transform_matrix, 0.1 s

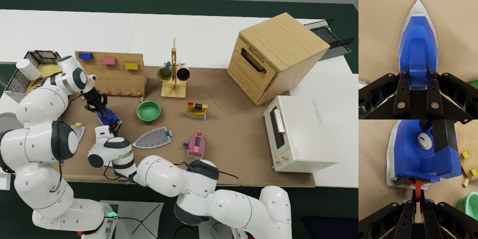R 458 343 32, 77 7 -64, 56 -55 62, 8. L 542 427 69, -23 -24 -94, 73 -69 0, 25. Camera -28 -24 1046, 48 1 -88, 3 -100 1
right matrix: 0.314 0.561 0.766 0.458 0.830 -0.554 0.066 0.343 0.461 0.615 -0.639 0.032; gripper: 0.008
left matrix: 0.645 0.728 -0.233 0.542 0.686 -0.686 -0.244 0.427 -0.337 -0.002 -0.941 0.069; gripper: 0.025

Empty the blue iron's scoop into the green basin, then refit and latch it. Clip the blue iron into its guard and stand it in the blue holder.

right matrix: 0.387 0.663 0.641 0.459 0.749 -0.631 0.201 0.340 0.538 0.402 -0.741 0.033; gripper: 0.000
left matrix: 0.644 0.728 -0.236 0.539 0.686 -0.685 -0.244 0.427 -0.339 -0.005 -0.941 0.062; gripper: 0.000
